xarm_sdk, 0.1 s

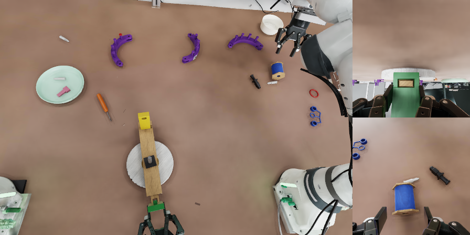R 578 -587 96, -58 13 -81, 21 98 0, 64. L -44 4 56, 90 16 -41, -18 98 0, 44. Camera -3 7 706, 38 -11 -92, -4 -99 10
right.set_servo_cartesian([578.1, -586.8, 96.1, 180.0, -36.4, 167.8])
right.set_gripper_position(619)
left.set_servo_cartesian([-43.9, 4.2, 55.5, -179.9, 65.9, -169.8])
left.set_gripper_position(427)

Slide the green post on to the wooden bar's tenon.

right.set_servo_cartesian([578.1, -586.8, 95.9, 179.9, -36.3, 167.9])
right.set_gripper_position(615)
left.set_servo_cartesian([-34.2, 4.2, 55.1, -180.1, 66.1, -169.9])
left.set_gripper_position(39)
